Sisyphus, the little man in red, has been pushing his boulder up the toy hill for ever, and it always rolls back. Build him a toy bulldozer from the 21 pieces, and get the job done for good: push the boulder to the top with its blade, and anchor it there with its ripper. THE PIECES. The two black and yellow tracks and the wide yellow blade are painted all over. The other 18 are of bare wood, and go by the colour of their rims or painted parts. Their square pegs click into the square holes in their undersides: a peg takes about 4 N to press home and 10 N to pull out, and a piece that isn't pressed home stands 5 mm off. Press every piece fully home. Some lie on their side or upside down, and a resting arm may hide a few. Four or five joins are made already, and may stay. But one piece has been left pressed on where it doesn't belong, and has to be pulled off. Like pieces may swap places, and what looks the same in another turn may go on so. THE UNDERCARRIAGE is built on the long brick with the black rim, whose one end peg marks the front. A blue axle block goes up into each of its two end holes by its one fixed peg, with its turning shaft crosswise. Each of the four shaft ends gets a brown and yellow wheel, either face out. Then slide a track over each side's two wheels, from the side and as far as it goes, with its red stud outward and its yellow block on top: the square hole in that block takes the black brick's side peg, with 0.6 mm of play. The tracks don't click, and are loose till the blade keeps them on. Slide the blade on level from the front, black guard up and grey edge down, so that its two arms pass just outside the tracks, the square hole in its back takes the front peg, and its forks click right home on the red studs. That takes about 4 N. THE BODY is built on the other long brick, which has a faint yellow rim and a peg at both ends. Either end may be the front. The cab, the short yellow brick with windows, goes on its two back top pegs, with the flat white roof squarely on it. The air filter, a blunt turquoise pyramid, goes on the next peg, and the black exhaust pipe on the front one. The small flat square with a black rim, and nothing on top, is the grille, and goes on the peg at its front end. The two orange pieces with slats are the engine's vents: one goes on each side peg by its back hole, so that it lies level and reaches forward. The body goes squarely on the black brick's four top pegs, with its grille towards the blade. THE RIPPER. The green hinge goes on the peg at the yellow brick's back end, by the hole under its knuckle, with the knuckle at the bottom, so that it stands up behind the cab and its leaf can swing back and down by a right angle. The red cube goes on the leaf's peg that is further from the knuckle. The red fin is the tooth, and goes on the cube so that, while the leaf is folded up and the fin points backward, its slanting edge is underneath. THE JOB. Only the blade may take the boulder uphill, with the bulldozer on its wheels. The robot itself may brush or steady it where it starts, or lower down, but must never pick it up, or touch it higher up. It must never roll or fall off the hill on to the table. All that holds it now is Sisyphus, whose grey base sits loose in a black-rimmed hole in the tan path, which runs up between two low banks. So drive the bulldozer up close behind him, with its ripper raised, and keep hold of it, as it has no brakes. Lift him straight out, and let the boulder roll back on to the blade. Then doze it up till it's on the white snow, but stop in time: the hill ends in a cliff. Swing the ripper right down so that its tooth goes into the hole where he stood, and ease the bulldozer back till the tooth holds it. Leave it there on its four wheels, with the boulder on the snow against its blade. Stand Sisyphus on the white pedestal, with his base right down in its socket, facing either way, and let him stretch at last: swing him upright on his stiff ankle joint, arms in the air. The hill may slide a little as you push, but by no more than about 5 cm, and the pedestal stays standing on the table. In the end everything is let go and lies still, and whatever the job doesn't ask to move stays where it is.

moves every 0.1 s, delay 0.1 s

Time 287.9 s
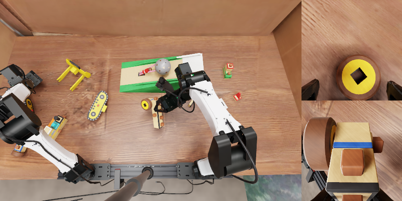C571 R505678304437576484561561550031 L334708353450572548569500572071

L496501511502504501500
L495500512502504501500
L495500511502504501500
L498501507502504500500
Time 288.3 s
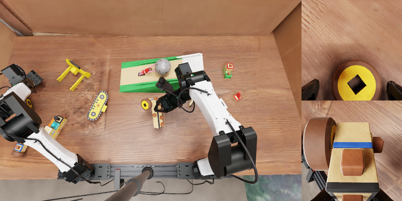C571 R505678304437576484561561550031 L333710355450572548570500572071

L501503503501504500500
L502502502501503500500
L502501501501503500500
L502502501501503499500
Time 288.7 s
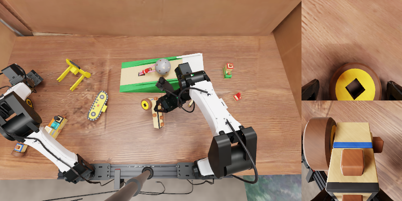C571 R505678304437576484561561550031 L333711356451572549570500571071

L502502501500503499500
L502502501500503499500
L502502501501503499500
L502502501501503499500
L502502501500503499500
L502502501
L502502501
L502502501
L502502501
L502502501
L501502501
L501502501
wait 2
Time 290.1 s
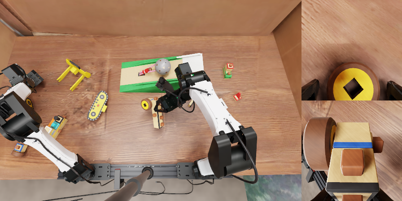C571 R505678304437576484561561550031 L333711356452572550571499570071

hold
hold
hold
hold
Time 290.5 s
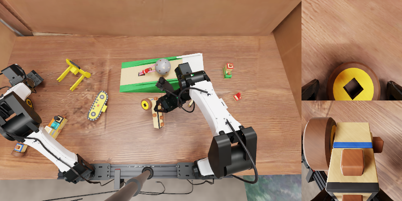C571 R505678304437576484561561550031 L333711356452572550572499569071

hold
L500499500501500501460
L500499500501500501460
L500500500500500500460
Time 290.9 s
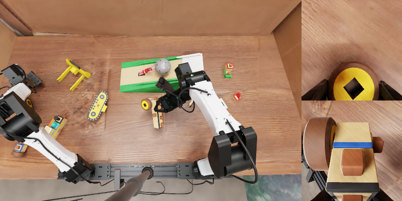C571 R505678304437576484561561550031 L333711356453572550572499569051

L500500499500500500460
L500499500500500500460
hold
R499498500502499501490 L499490502502500501490
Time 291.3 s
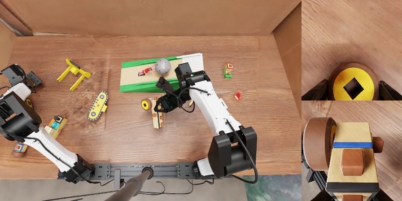C571 R505678304437576484561561550031 L333711356453572550572499569051

R499496501505498502490 L497480504503500503490
R498496501508496504490 L497473504503500503490
R497495502511493505490 L497467505504500503490
R496496500514491507490 L501459506504501503490
R495496499516490508490 L505452507504502503490
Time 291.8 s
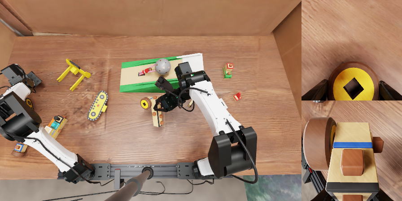C571 R504678306436576486558559557031 L333711356454574549572499569051

R495497497516489508490 L518449511505505502490
R495497495515489507490 L529446517506509502490
R496498495513490506490 L532449519506510501490
R497497495513490506490 L541456518504512500490
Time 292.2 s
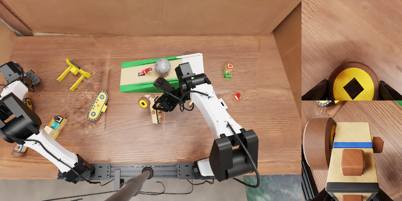C571 R502678308432573492548552570031 L337706356457575550575499566051

R497497495514490507490 L545463515503513498490
R496497495513491506490 L544466512503512498490
R496497494513491506490 L546466509503513498490
R496497494514491506490 L549468506502513498490
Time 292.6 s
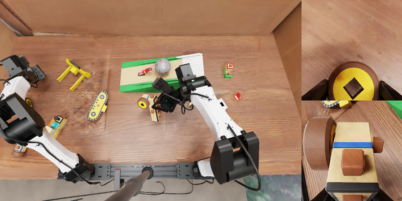C571 R501677309429570495539545581031 L349700360467577554582496557051

R497497494513491506490 L548472504501512497490
R497496494514491506490 L549472503501513497490
R496496494515490506490 L550472501502513497490
R497497493514491506490 L547473500502512497490
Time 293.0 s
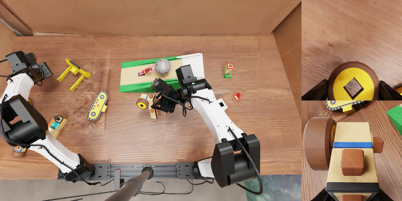C571 R500677310426567499530534589031 L362696361477580555588493547051

R497496493514491506490 L549472498502512497490
R497496493514490505490 L550472496502513497490
R497496493513491505490 L548474495502513497490
R497496493514491505490 L549474494502513496490
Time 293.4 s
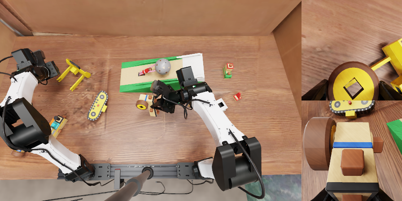C571 R499676310423564502521522595031 L375692361488582556592489537051

R497496492515491505490 L550475492501513496490
R497496492514491505490 L548476491501512496490
R497496492514491505490 L548475489502512496490
R496497492514491505490 L549475487502513496490
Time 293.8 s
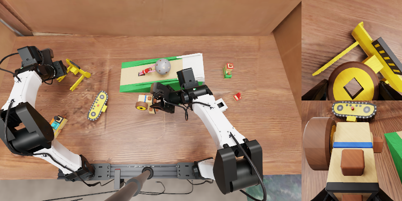C571 R498676311420560505513509599031 L388688359498584555595485526051

R497497491514491505490 L547477486502512496490
R497496491514491505490 L548477485502513496490
R497496491515491505490 L548478482501513495490
R497496491514491504490 L545479481501512495490
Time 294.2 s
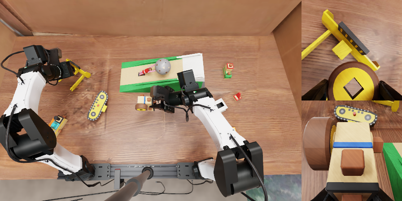C571 R497675311418556507505494600031 L401683355509584553597480515051

R497496490514491504490 L546478481501512495490
R497496490515491505490 L547479478501513495490
R497496490514492504490 L545480478501513495490
R497496489514492504490 L546480480501513495490
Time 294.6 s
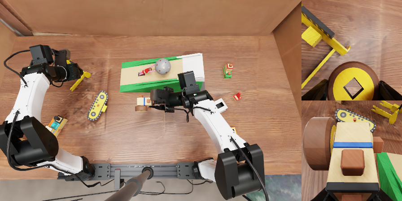C571 R496674311415552509498480598031 L413679350519585549597475504051

R497496489515491504490 L548480482501514494490
R497497489514492504490 L546481483501514494490
R497497489515491504490 L547480485501514494490
R497497488515491504490 L547477486502515493490
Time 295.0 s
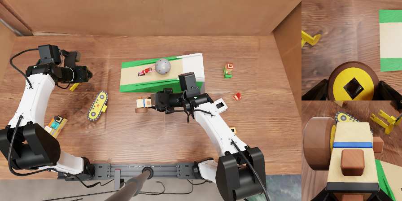C571 R496673311413548511492465593031 L426677345530586542595470493051

R497497488514492504490 L546474489503514494490
R497496488515492504490 L545469489504514493490
R497496487515492504490 L546467488504514493490
R497497487514492503490 L544469488504514493490
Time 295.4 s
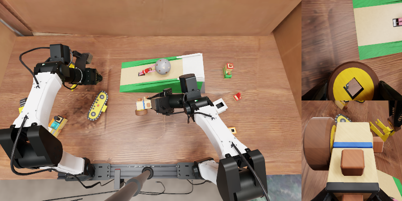C571 R495672310411544512487450586031 L439676341541585532591463483051

R498498487513492503490 L544469486504514492490
R498498488513493503490 L544469483503514492490
R498498488512494502490 L542471482503513492490
R498498488510494502490 L542470481503514492490
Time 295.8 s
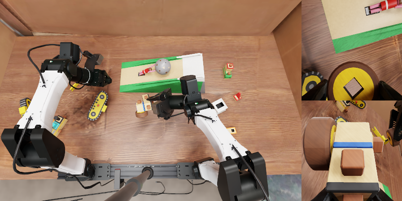C571 R494671309409540512483438577031 L451672336550583523586456472051

R498499489509495502490 L542469477502514492490
R498500489507495502490 L540469478503514492490
R498500489505496501490 L540470477502514491490
R498500489505496501490 L540469474501514491490
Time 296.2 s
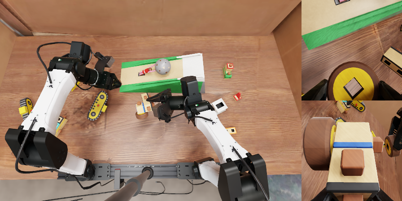C571 R494670309408538512481432571031 L462668329557581512579450464051

R499500490504497501490 L537470475502513491490
R499503490502498501490 L537470473501513490490
R499505491 L536470469500513490490
R499506492499498500490 L534470470501513491490
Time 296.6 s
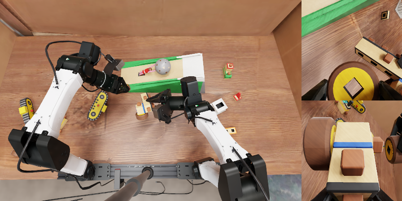C571 R494670308408537512480429568031 L472664322563577500570443457051

R499505492 L530473471502511491490
R499504492 L524476473502509492490
R499504493 L520478474502507493490
R498504493 L516480476502506494490
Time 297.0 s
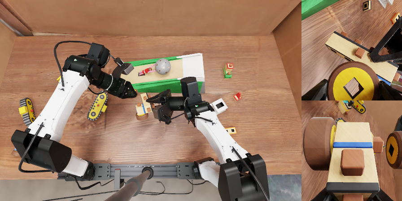C571 R494670308408537512480429567031 L480660315567574492562438452051

R499504493 L512486477502504495490
R499504493 L508491479501503496490
R499504493 L506494479501502497490
R499504493 L506496482501502497490
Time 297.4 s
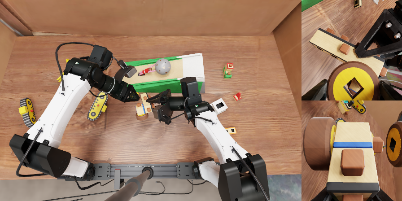C571 R494670308408537512480429567031 L483659311568572490559437450051

R499504493 L506497483500502497490
R499504493 L505498487
R499504494 L505500489499501498490
R500502496 L505500490498501498490
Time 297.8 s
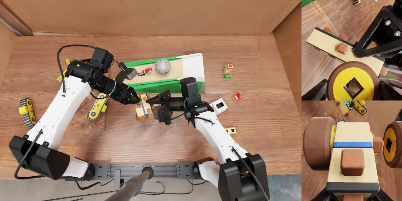C571 R494671307408537511479429568031 L483660310569572489558436450051

R500501497 L505499490
R500501498 L505499490
R500501498 L505499490
R500501498 L505499490
R500501498 L505499490
R500501498 L505499490
R500501498 L503498492
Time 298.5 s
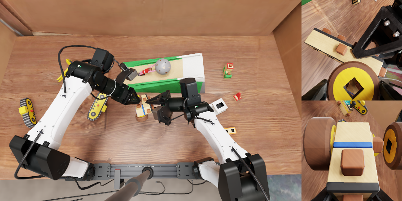C571 R494671307408537510479430568031 L484660309569572488558436450051

L502496495
L501495497
L500495497
L500495497
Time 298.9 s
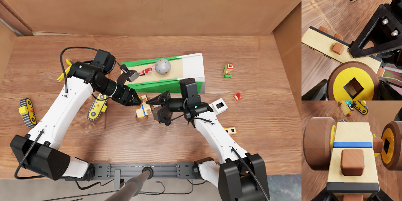C571 R494672306408538510479430568031 L485661308569571486557434451051

L500495498
L500495498
L500495498
L500495498
L500495498
L500496498
L500498498
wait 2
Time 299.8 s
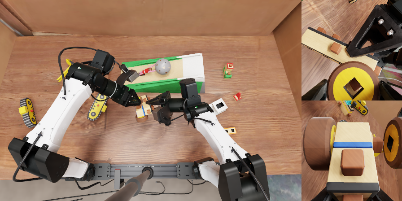C571 R494671306408537510479430568031 L485659307570571487557435450051

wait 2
L502500499500501497490
L504500498500503494490
L504501497500503495490
L503501497500502497490
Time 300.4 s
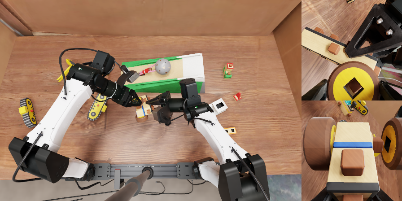C571 R494671306408537510479430568031 L485660307571569486555433450051

L501501498
hold
L500500499
hold
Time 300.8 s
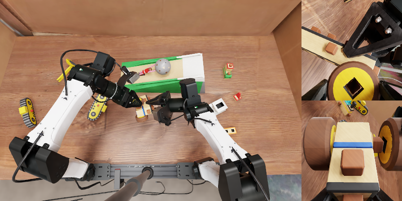C571 R494671306408537510479430568031 L486660306572567485553432451051

hold
hold
hold
hold
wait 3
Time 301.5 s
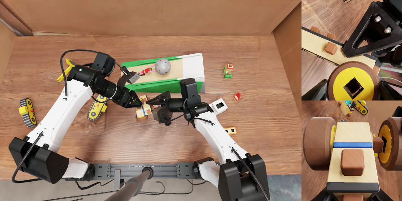C571 R494671306408537510479430568031 L486660306573567485553432450051

R500499500
R500498501500501501490 L501499500501500499490
R500498503 L502498501501501498490
R500499502 L501499500
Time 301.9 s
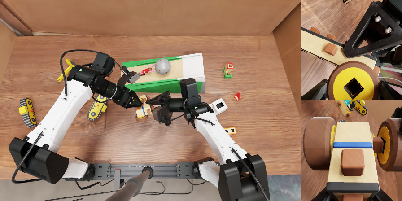C571 R493671306408537511480429568031 L486660306573567486552432449051

R500499501
L499501499499500501490
R500499500 L498503499
R500499501 L498502499
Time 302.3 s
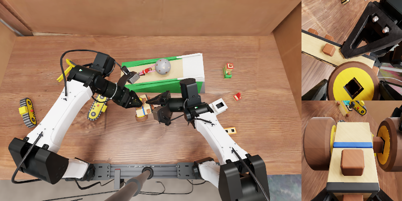C571 R493671306408537511480430568031 L486660306574566485551432448051

R500499502 L499501498
R499498503501501501490 L499501499
R499497503 L500501501500500500490
R499496503
R499495503501500501490
R500496503 L499501500
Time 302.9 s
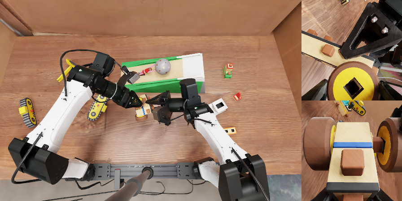C571 R493671307407536511481429568031 L486660306574566486551432447051

R500497503500501500490 L499502498498500501490
R500497503 L499502499
R500497503 L499502499
R500497503 L499502499
R500497503 L499502499
R500497503 L499502499
R500497503
R500497503
R500497503
R500497503
R500497503
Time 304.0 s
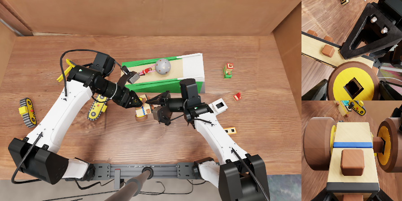C571 R493671306407536511481430569031 L486660306574566486551432447051

R500497503
R500497503
R500497503
R500497503
R500497503
R501497503
R500499501 L500500502
R500500500500500500490 L499498502
L498498502499501501490
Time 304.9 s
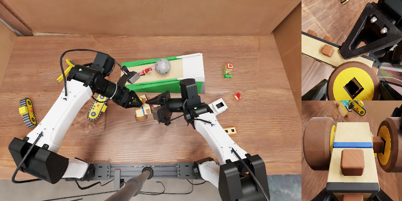C571 R493671306407536511481431569031 L486660306573566485551431448051

L496499503499501502490
L497500503
L498500502
L499501502
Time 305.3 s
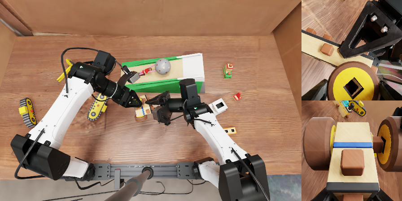C571 R493671306407536510481431570031 L486659306572567482551431449051

L498501502
L498501502
L498501502
L498501502
L498501502
L498501502
L498501502
L499501501
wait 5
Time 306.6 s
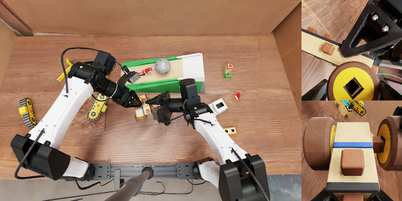C571 R493671306407536511481431569031 L486660306572567482552431449051

R499500499 L499501499
L498501499
R500500498 L498502499500500501490
R500499498500499501490 L497502499
R500499499 L498501499
R500498500 L500500500
R499498500 L500500500
R498498499 L499500500
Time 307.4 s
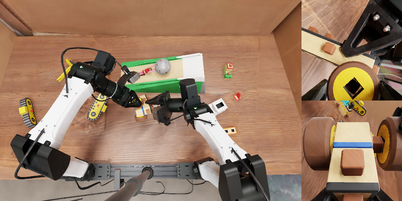C571 R493671306407536511481430569031 L486660306571568483552432449051

R498498499 L498501499
R499498498 L498502499500500502490
R499498499 L498501498499500501490
R499498500499500501490 L499500498
R499497501 L500500499500501500490
R499496502500500502490 L500499500501500499490
R499495502 L500499501
R498495501
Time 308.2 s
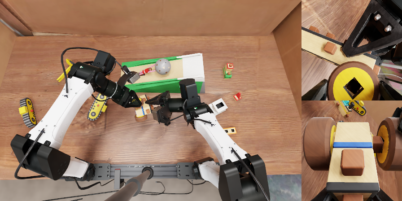C571 R493671306407536511481430568031 L485660306571568483552432448051

R498497500 L500500498
R499497500 L499500497499501500490
R499497500 L499500497
R499497499
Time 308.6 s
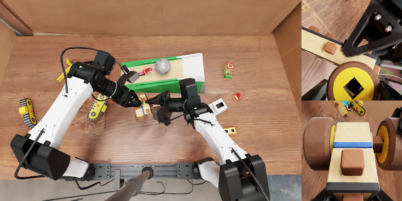C571 R493671307407536511481429568031 L485660306572568483552432448051

R499497499
R499497499
R499497499
R499497499
R499498499
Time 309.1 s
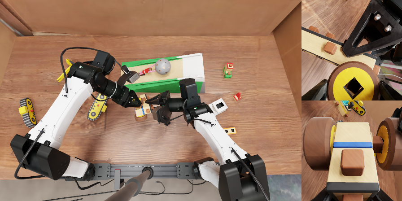C571 R493671307407536511481429568031 L485660306572568483552432448051

R499498499
R499498499
R499499499
hold
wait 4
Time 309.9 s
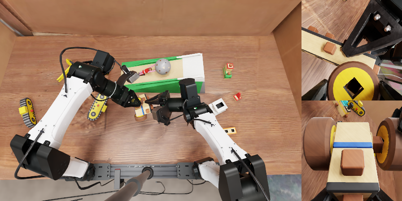C571 R492670307407535511481429568031 L485660306572567483552432448051

hold
L500502500
R500497501500500501490 L500504496498500502490
R500494503502501502490 L499506492496499504490
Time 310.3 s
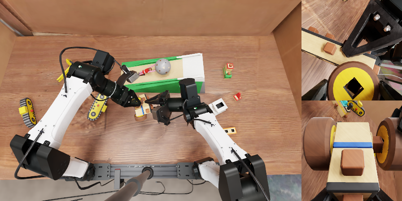C571 R492670307407535511481429568031 L485659306572567483552432448051

R500491505503501502490 L498508489495499505490
R500489506503501502490 L498510486493499506490
R500486508505502502490 L498512483492499507490
R500484511506502502490 L498514480490500507490
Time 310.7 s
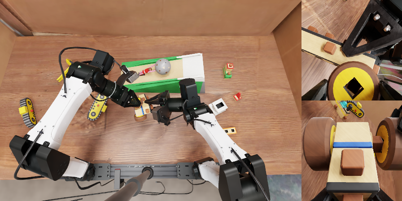C571 R492670307406534511482429568031 L485659306572568483552432449051

R501483512507503502490 L497517477489500508490
R501481515508504502490 L498520475488500509490
R502479517509505502490 L498523473486501510490
R503478519509506502490 L497526470484501511490
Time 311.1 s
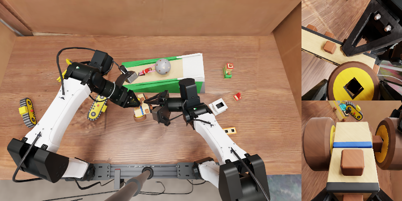C571 R491669306406532510482427565031 L484658305571568484554432451051

R503476521509507502490 L497529467483500510490
R504473524510508502490 L497530466484499510490
R505474524509508502490 L498530467482502510490
R506475525508509501490 L499531469479504511490
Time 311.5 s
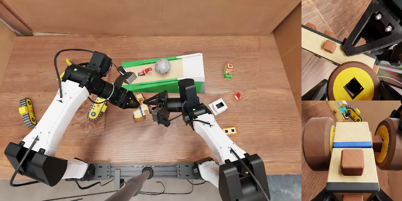C571 R490668305405530508482425563031 L483657304571569486556432453051

R507476526507510501490 L500531471481506512490
R508476527507510501490 L501532472485508514490
R508477527507511500490 L501532473489506512490
R508477527507511500490 L500532473492504511490
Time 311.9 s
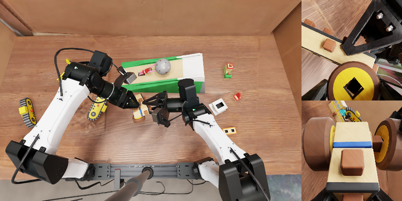C571 R490668305404529507482424562031 L483657303570570483558431456051

R508477528507511500490 L500532472489504510490
R507476527507510501490 L500531471485504509490
R508486521503509499490 L502529476487504507490
R508494515499508497490 L503527481489504506490
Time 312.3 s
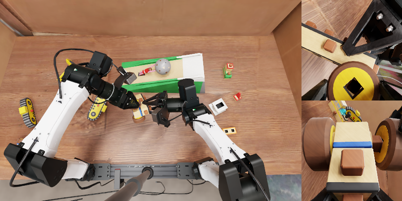C571 R490668305405529508482424562031 L483657304569571485558433454051

R508500512497508496490 L504526483491504505490
R508501512498507495490 L504524486492503505490
R507500513499507496490 L504520491495503503490
R507500513501507496490 L505516495498502502490
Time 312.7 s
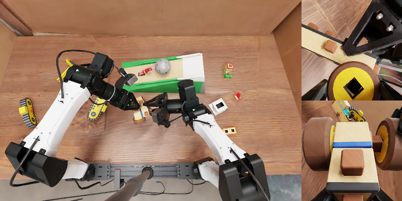C571 R491670303405531506480429567031 L483659303569571484559433454051

R506499514501506496490 L505513498499501501490
R506500512501505497490 L505511499500501501490
R505499511501505497490 L504510497
R505498511502505497490 L504508500500501500490
